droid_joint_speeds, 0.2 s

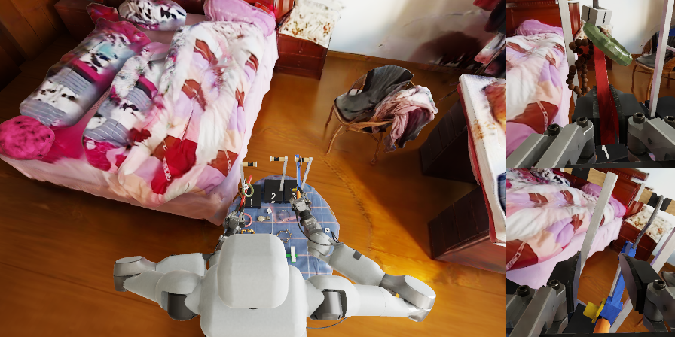R joints -58 19 -10 131 40 -5 37, 500 -179 327, 96 24 -15, 27 -90 33, 37. L joints 36 -36 53 -134 -37 -4 -65, 428 67 294, 96 -24 -14, -24 -97 1, 10. Camera -100 -13 1442, 53 2 -84, 2 -100 -1

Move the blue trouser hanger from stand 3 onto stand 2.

[-0.12, 0.41, -0.03, -0.12, 0.07, 0.16, 0.43, 0.62, 0.01, 0.00, 0.00, 0.00, 0.01, 0.00, 0.00, 1.00]
